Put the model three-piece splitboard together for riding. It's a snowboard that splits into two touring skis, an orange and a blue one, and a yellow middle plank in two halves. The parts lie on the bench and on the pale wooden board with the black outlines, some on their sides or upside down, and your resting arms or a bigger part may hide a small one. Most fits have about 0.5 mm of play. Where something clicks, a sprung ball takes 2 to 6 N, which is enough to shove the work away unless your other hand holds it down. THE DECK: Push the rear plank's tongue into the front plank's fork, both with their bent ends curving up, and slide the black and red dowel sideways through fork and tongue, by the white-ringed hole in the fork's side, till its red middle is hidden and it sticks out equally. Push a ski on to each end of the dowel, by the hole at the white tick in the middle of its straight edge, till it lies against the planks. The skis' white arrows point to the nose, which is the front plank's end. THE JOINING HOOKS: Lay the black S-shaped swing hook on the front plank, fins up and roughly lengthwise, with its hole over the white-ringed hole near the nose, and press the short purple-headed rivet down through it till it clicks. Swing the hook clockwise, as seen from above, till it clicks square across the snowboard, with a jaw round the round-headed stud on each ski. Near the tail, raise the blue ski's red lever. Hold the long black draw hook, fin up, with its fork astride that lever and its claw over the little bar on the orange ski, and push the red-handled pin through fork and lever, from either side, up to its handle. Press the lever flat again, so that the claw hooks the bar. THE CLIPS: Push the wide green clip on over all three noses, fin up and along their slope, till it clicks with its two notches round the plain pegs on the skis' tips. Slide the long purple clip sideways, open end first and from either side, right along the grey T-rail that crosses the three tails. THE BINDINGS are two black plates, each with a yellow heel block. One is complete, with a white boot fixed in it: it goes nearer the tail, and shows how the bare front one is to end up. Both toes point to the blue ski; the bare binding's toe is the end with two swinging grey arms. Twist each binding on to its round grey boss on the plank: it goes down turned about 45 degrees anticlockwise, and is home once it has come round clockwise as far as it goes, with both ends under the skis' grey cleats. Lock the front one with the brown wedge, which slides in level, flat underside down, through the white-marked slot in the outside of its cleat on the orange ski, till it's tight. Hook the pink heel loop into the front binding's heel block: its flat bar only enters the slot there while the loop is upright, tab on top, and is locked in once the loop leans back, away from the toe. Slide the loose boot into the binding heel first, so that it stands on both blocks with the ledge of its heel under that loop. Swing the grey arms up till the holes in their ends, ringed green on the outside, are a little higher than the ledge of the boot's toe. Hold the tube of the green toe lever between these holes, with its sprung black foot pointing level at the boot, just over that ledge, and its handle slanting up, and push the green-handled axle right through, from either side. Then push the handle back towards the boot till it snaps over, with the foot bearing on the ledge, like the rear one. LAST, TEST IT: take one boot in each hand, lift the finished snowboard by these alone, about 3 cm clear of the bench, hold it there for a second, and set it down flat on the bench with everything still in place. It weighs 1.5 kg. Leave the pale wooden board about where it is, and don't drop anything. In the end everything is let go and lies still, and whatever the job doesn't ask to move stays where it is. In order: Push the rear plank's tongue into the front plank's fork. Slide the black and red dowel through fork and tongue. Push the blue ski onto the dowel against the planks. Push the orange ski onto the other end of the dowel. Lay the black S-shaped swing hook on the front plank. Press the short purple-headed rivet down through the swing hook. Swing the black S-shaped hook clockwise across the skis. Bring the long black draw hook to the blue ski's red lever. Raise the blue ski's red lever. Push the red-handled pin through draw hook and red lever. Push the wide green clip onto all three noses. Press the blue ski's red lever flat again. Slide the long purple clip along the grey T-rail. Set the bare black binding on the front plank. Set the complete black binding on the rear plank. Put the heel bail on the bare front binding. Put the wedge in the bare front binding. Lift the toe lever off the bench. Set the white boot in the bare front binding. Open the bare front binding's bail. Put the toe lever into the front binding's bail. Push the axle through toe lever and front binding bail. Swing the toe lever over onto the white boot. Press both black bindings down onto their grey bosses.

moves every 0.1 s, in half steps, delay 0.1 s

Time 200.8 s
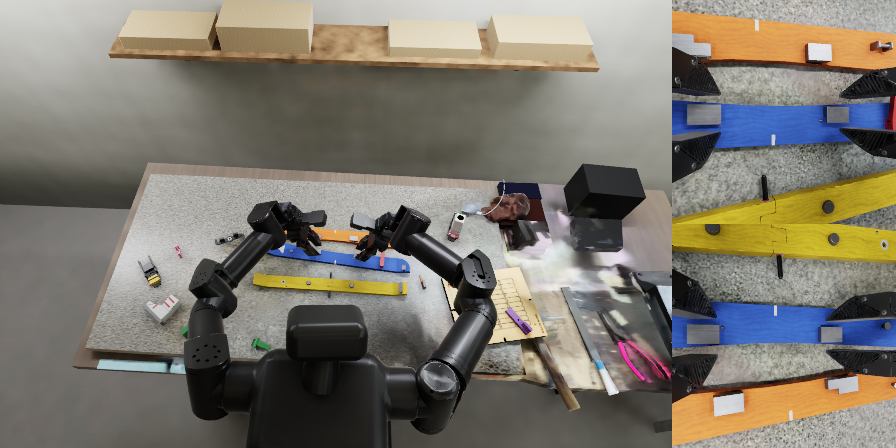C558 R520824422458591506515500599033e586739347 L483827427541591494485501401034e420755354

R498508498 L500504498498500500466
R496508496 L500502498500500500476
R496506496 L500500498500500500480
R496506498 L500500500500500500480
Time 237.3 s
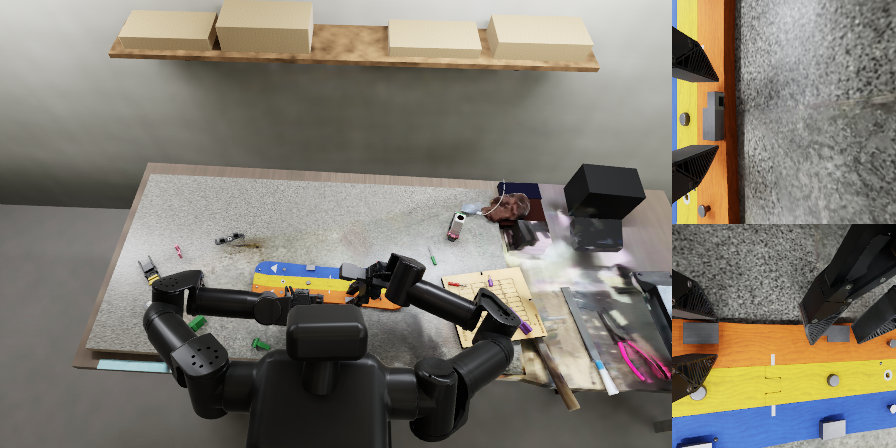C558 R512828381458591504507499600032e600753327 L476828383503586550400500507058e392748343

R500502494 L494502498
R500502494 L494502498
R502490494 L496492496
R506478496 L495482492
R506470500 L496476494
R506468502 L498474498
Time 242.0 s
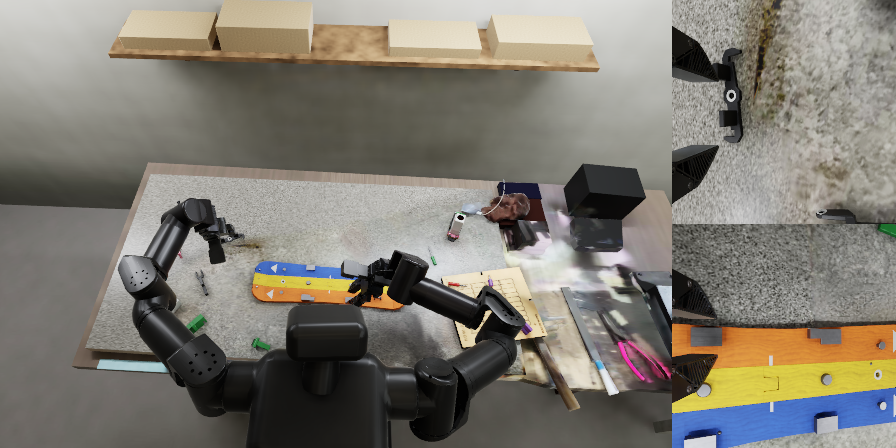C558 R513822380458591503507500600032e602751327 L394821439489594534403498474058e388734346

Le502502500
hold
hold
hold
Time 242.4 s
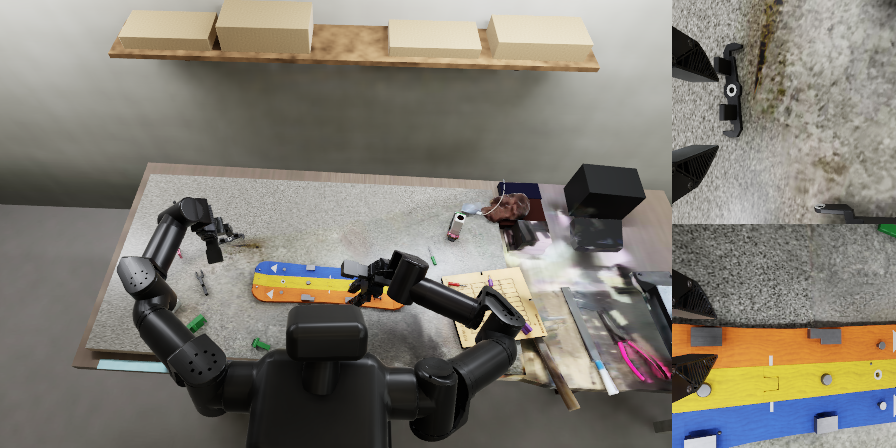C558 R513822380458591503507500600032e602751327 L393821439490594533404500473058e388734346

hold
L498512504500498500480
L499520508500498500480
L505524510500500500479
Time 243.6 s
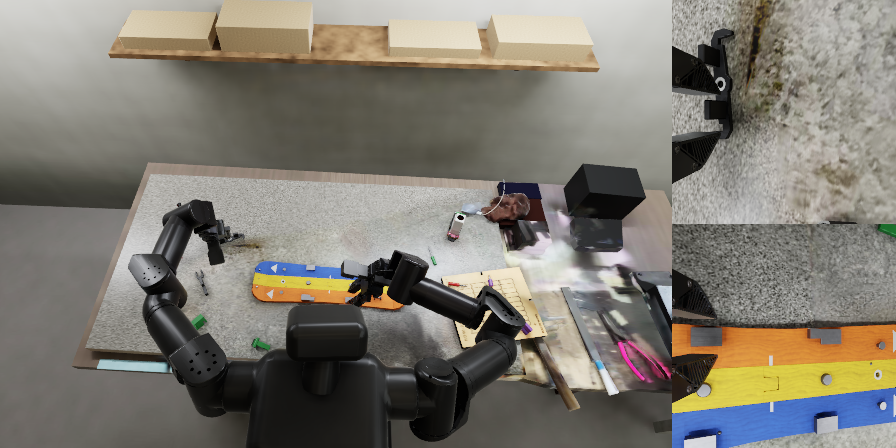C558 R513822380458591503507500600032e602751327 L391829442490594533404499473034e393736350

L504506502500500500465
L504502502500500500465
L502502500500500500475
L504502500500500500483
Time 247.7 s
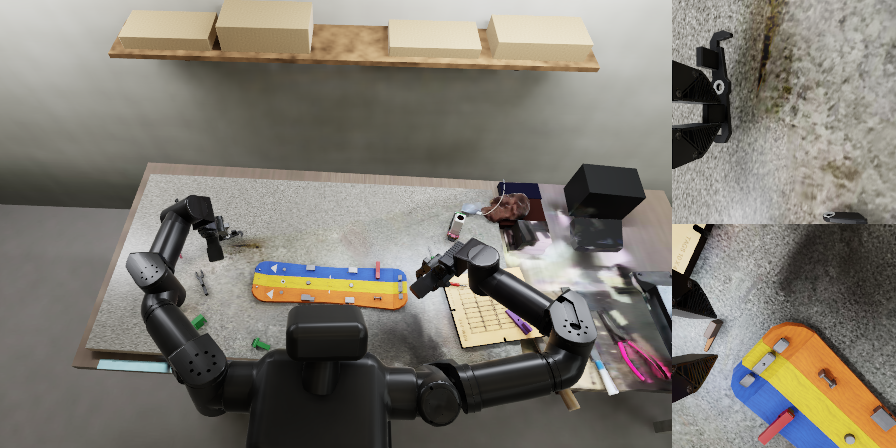C558 R574806386489598518435479573032e622711307 L392824442490594533404499472018e393734350

R510498497e502500494
R504500500
R502502500
hold
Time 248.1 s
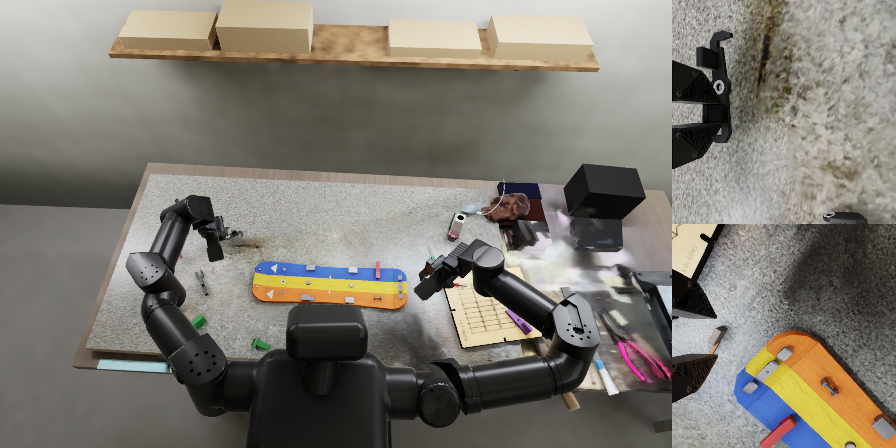C558 R575805386489598518435479573032e622711306 L392824442490594533404499472018e393734350

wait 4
R506504504502498498500e500498502
R519510517508496493500e498496504
R537518535515494491500e498492506
R556526548523490486500e497486508
R574530551527486480500e497480508
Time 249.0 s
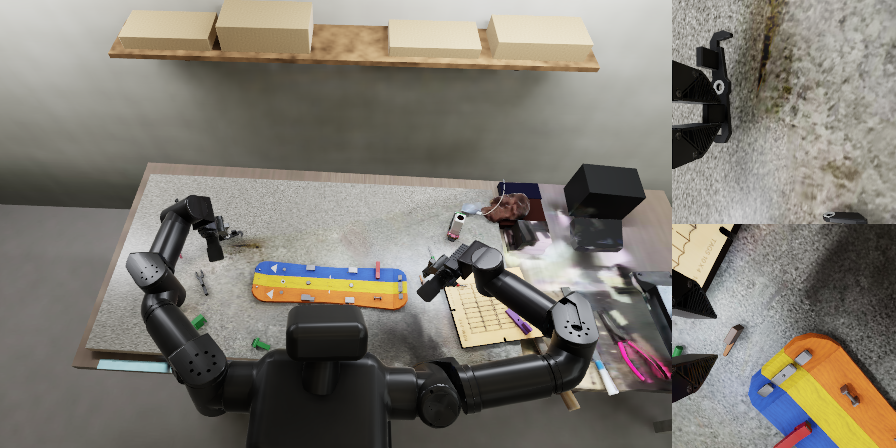C558 R582809393494596529429476567032e622709307 L392824442490594533404499472018e393734350

R588528548529480478500e494476506
R599522545528474476500e494472504
R610516530524468472500e494468502
R613512512518464473500e494466498
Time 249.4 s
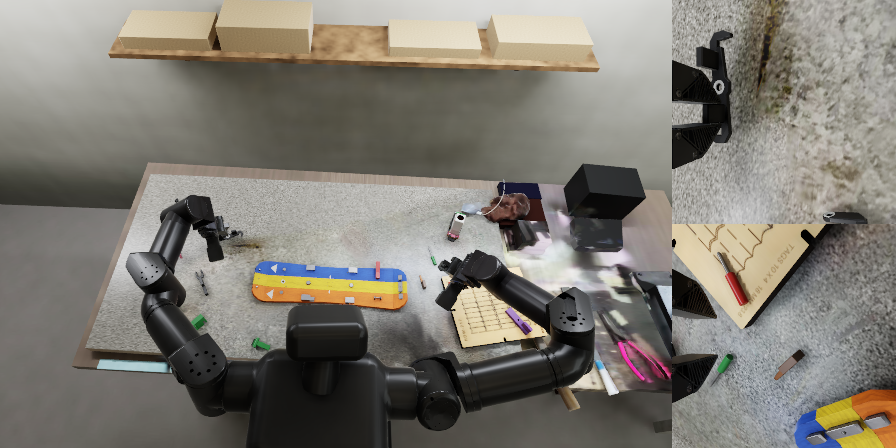C558 R598814402501589546416476549032e621705308 L392824442490594533404499472018e393734350

R614508492512462473500e495464492
R614504472506462475500e495464490
R607500456500464478500e495466486
R600498447495470480500e495470486
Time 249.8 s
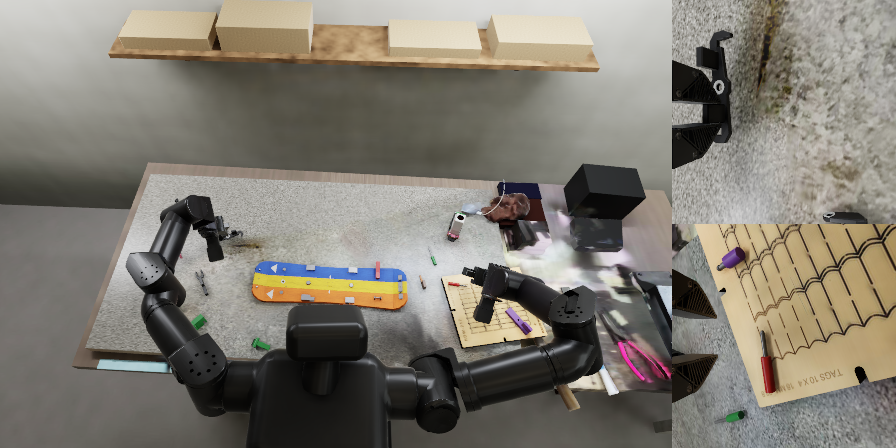C558 R619815399501584554403489520032e620698307 L392824442490594533404499472018e393734350

R584496446493476484500e497474486
R567496453493482488500e497480488
R540496471496490494500e498488494
R517496489e500494498
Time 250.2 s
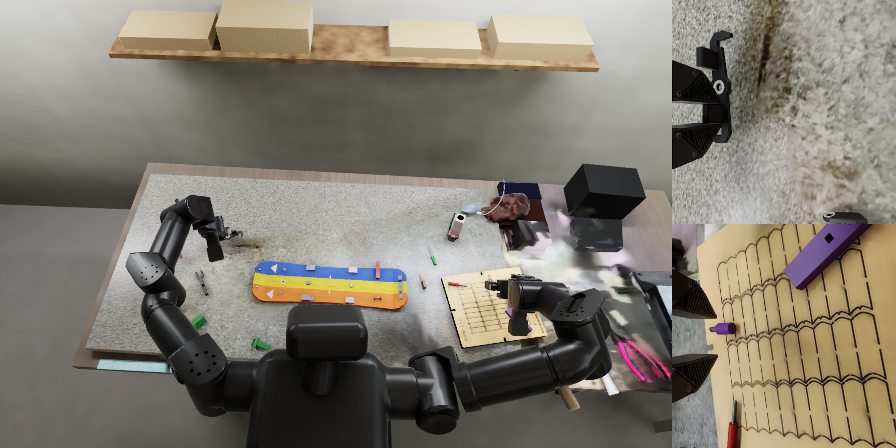C558 R635815389501587550400499503032e619694304 L392824442490594533404499472018e393734350

R504498500
hold
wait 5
R500510506
R501522510
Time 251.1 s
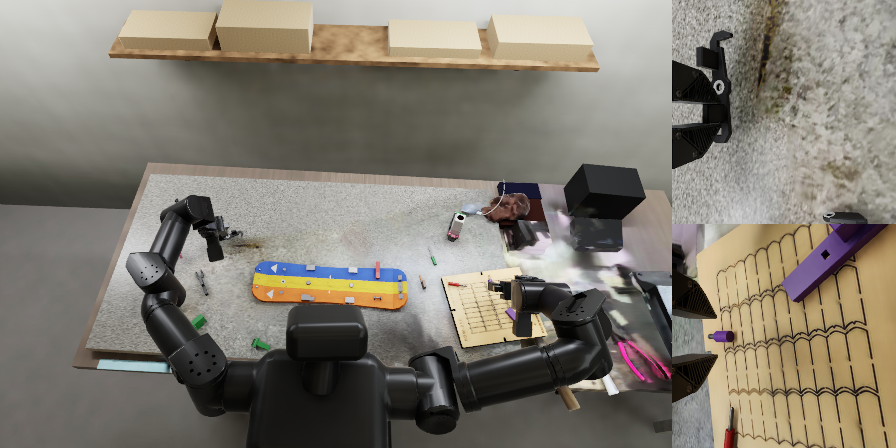C558 R636815389501586550400500502032e619694305 L392824442490594533404499472018e393734350

R501528510
R501528510
R500518506
R500518504
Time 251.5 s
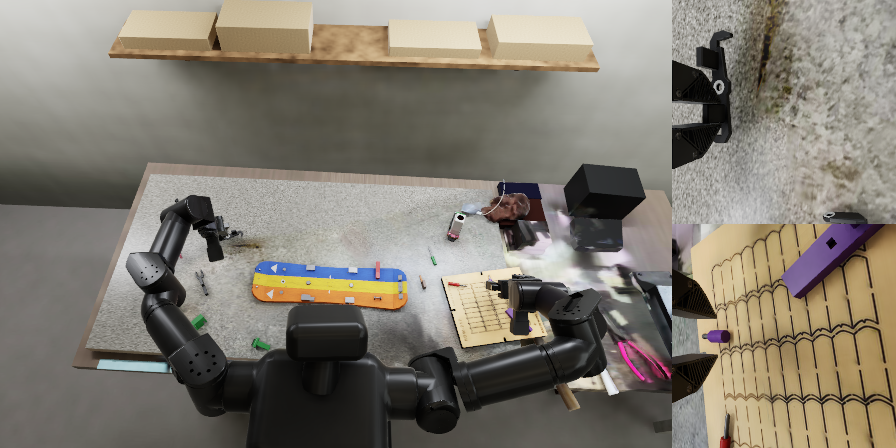C558 R636819391501586550400499502032e620698306 L392824442490594533404499472018e393734350

R503520508
R502520506
R500518506
R501516508
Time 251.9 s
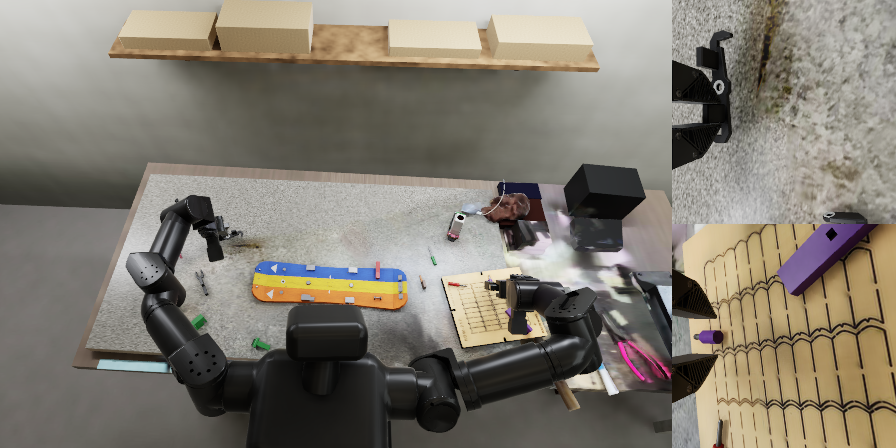C558 R636823393501587550400500502032e620701309 L392824442490594533404499472018e393734350

R501516508
R498512504
R498510504
R500506504
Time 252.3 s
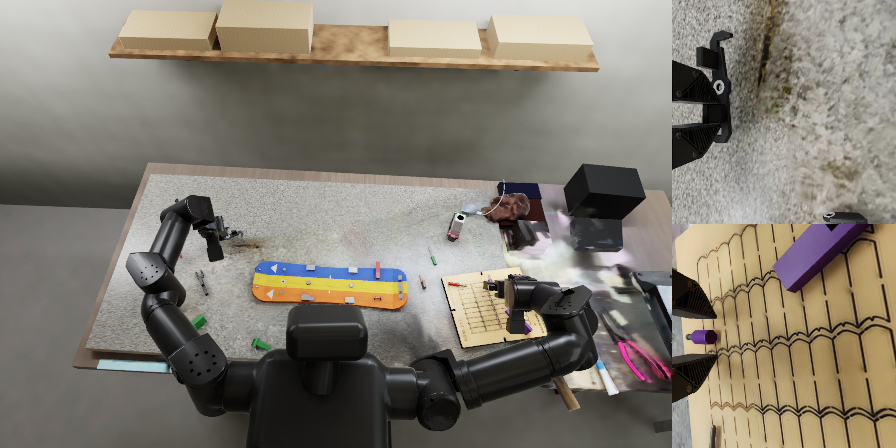C558 R636826394501587550400500502032e619703310 L392824442490594533404499472018e393734350

R500504502500502500467
R500500502500502500467
R500500502500500500477
R500500500500500500487
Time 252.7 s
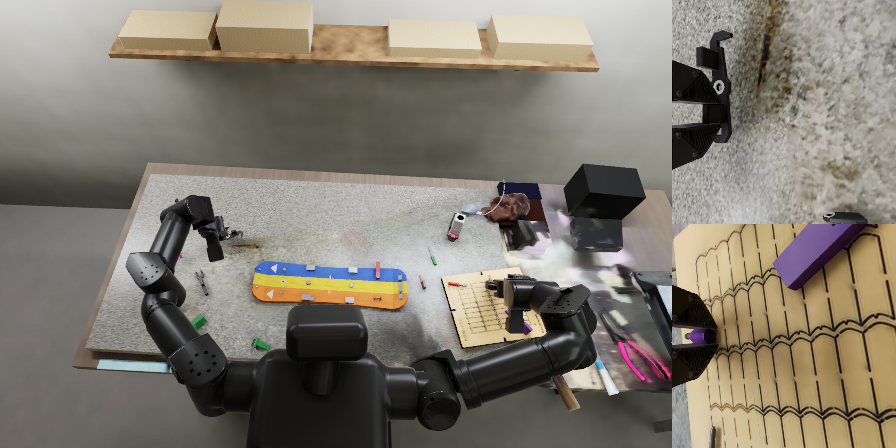C558 R636826395501586550400499503013e619703311 L392824442490594533404499472018e393734350

R500500498500500500487
R500500498500500500487
R500490500
R498478500
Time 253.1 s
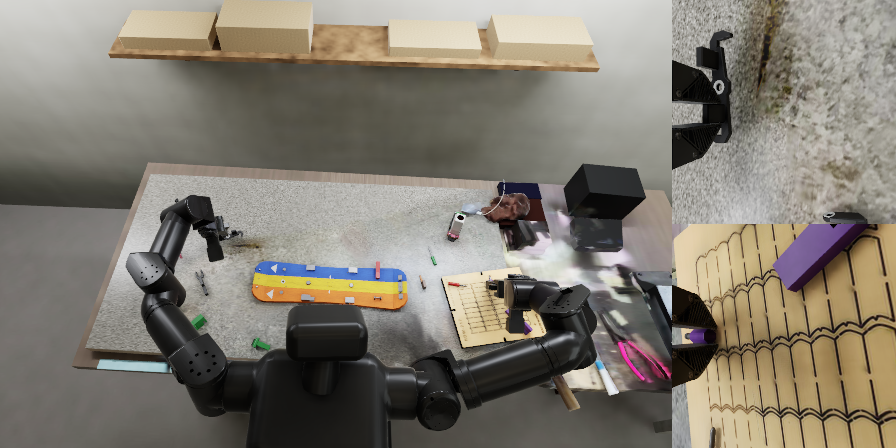C558 R636826395501587550400500503013e619703311 L392824442490594533404499472018e393734350

R498482500
R498478502
R500474498
R500480502
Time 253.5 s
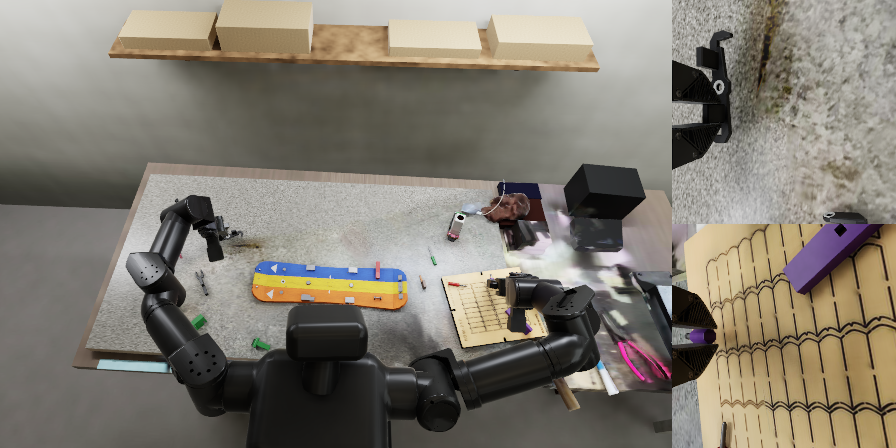C558 R636822394501587550400499503013e619701309 L392824442490594533404499472018e393734350

R498492502
hold
hold
hold
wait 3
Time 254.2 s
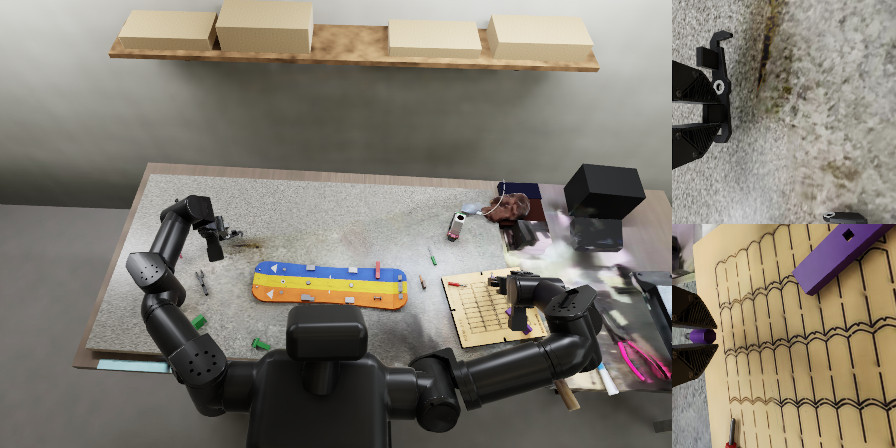C558 R636820395501586550400499503013e619700309 L392824442490594533404499472018e393734350

hold
L504496504502502500490e498498498
L517488509504506502490e494496496
L531480512506510504490e492490497
L547472515506514504490e490486497
L561468510508520505490e488482495
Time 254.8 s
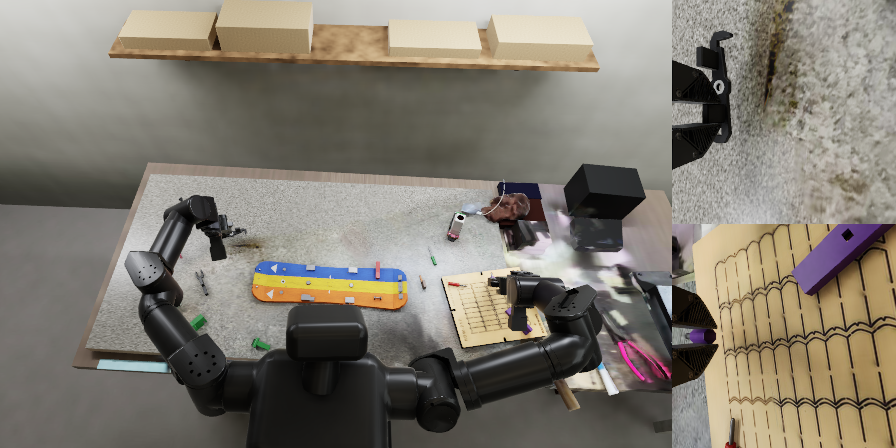C558 R636820395501586550400499503013e619700309 L397821444491593536403499477018e391733349

L576466503508522505490e483478491
L585472486506524506490e481476489
L592476469506524506490e479476487
L595484449502524504490e477476486
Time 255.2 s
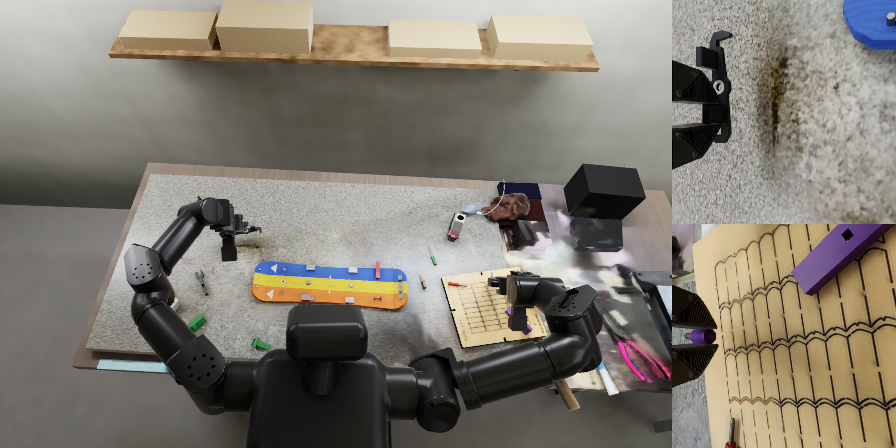C558 R636820395501586550400499503013e619700309 L413815443494590543400497492018e388729348

L593494429498524502490e479476485
L588500416496522500490e479476483
L581506402494520498490e479478481
L571508395492518499490e479480481
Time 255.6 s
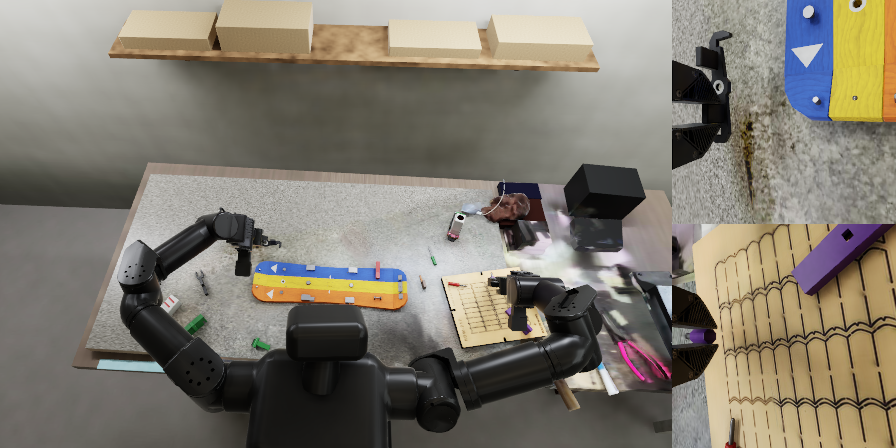C558 R636820395501586550400499503013e619700309 L435815426502591541400497509018e384724344

L558508392490516499490e481482483
L549508398490512499490e485484485
L536506413492508499490e487488487
L525504432494508500490e491492491
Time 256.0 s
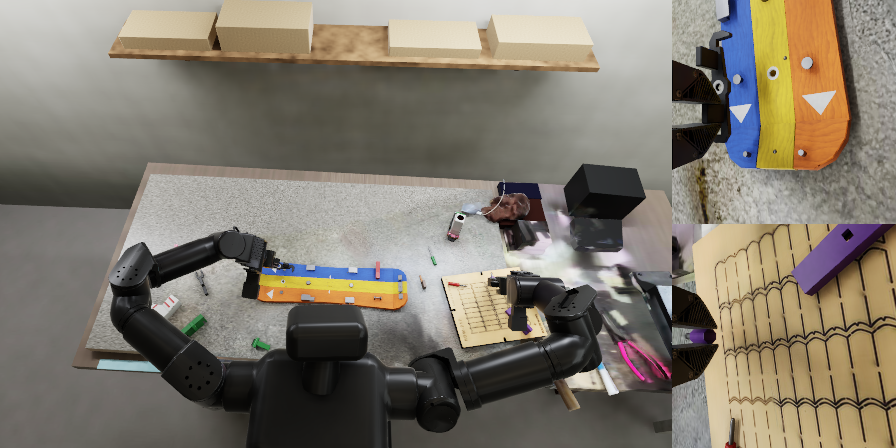C558 R636820395501586550400499503013e619700309 L445816407506593535402500517018e381721342

L511502459496504500490e496496494
L505502484e498498498
hold
hold
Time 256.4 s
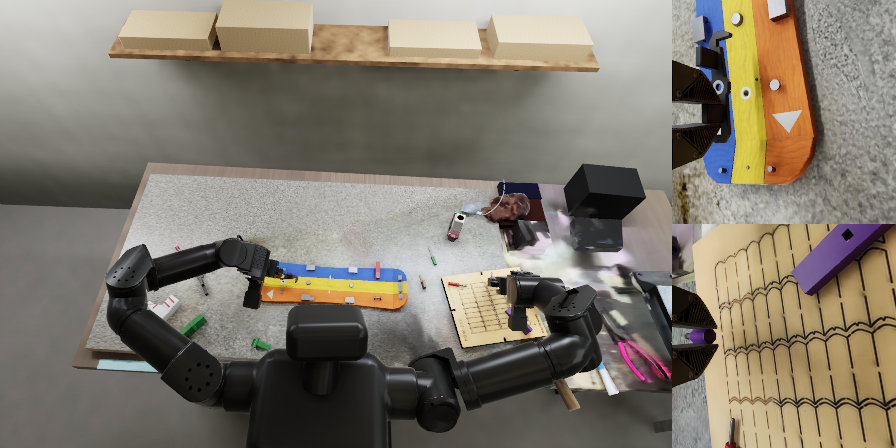C558 R636820395501586550400499503013e619700309 L447817400507594533402501520018e379720340

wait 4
L500518502e504506506
L498550502e511518511
L498562498498502500490e513524513
L499540492e509516507
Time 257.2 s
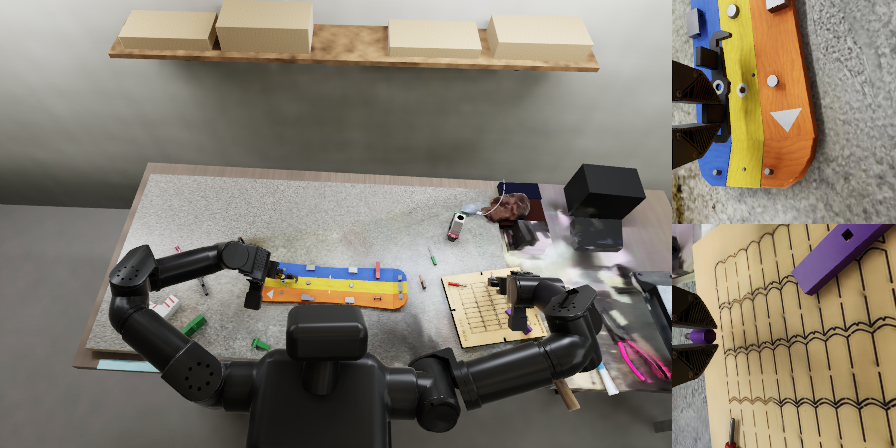C558 R636820395501586550400499503013e619700309 L447822401507594534402500520018e380721341

L502514496
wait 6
L500502500
L500504500
hold
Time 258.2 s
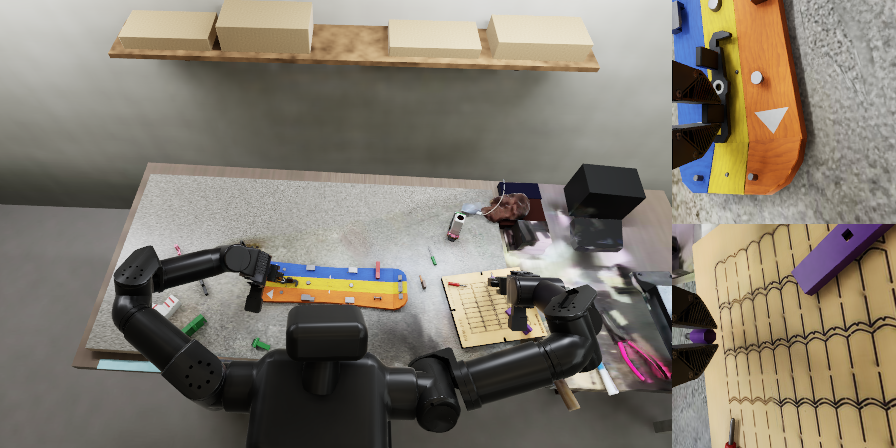C558 R636820395501586550400499503013e619700309 L447826400507594533402500520018e381723342

L500504500
hold
hold
L500502498498500502514
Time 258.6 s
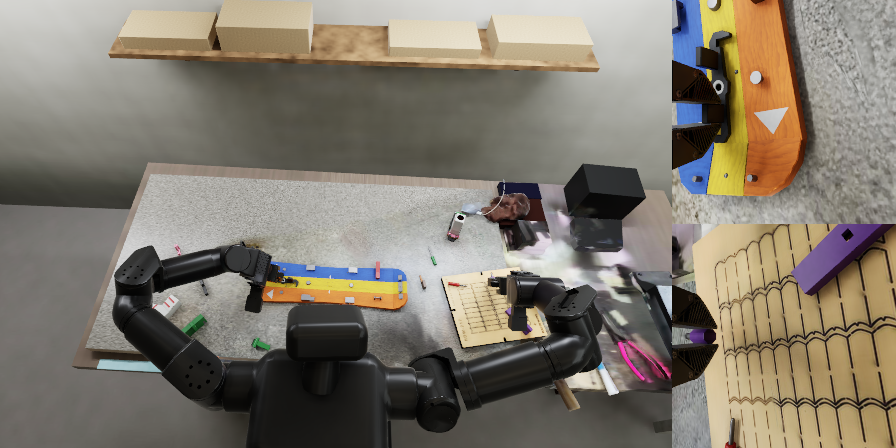C558 R636820395501586550400499503013e619700309 L447826401507594533402500520018e381723342

hold
hold
L496500500500500500494
L496500500500500500491
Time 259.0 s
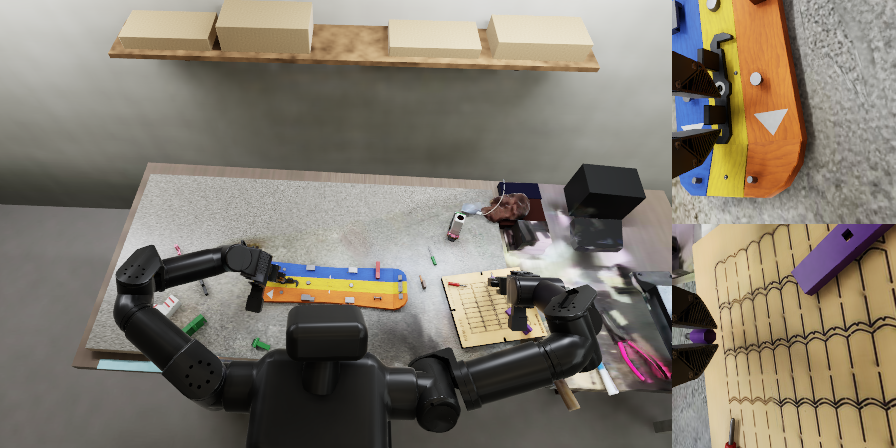C558 R636820395501586550400499503013e619700309 L447826401507594532402500521028e382723342

L498500500500500500492
hold
hold
hold
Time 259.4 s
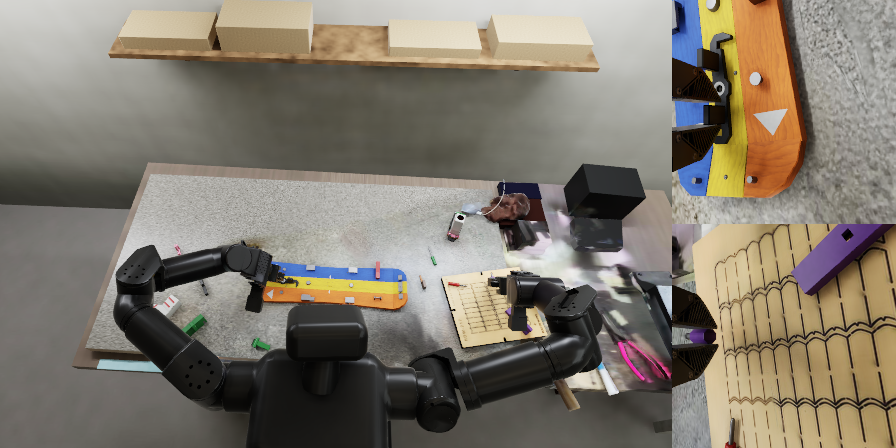C558 R636820395501586550400499503013e619700309 L447826401507594532402500521021e381723342

hold
L496492496
L496482494
L497478492
L500476494
L500474496
